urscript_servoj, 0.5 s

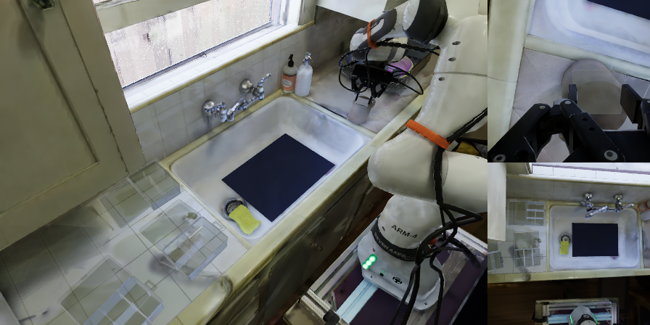R joints -59 34 10 -101 -6 134 25, 416 -511 120, -1 1 -100, 95 31 0, 49. Camera -49 565 868, 51 -46 -73, -67 -74 0
servoj([-1.0380, 0.5886, 0.1690, -1.7605, -0.1129, 2.3413, 0.4323])
rq_move(115)

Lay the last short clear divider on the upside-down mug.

servoj([-1.0360, 0.6093, 0.1673, -1.7465, -0.1180, 2.3596, 0.4415])
rq_move(230)
